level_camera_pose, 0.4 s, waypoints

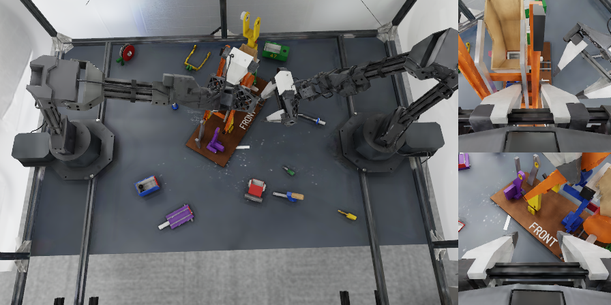R 92 875 415, -82 56 -14, -20 -4 98, 62. L 15 809 443, 32 78 55, 86 1 -52, 22. Camera 968, -1 95 30, 100 1 0
R523719354418556486480496598062 L504702361532578555586501448022

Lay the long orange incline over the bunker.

L504703361532578555586501449000
